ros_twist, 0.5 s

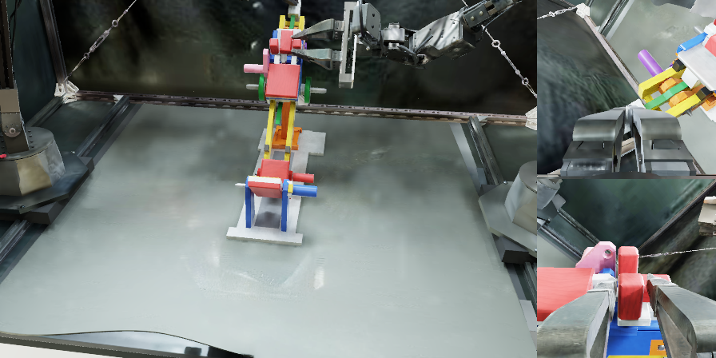R 173 -21 262, 0 100 0, 69 0 72, 19. L 295 -3 307, 23 -63 -74, -59 51 -63, 0. Camera -745 -87 587, 82 11 -56, 13 -99 0

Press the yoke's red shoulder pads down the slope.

right_twist: {linear: {x: -0.009, y: 0.001, z: -0.009}, angular: {x: 0.00, y: 0.00, z: 0.00}}
right_gripper: {position: 0.019}
left_twist: {linear: {x: -0.004, y: -0.002, z: 0.006}, angular: {x: -0.01, y: -0.01, z: -0.01}}
left_gripper: {position: 0.000}
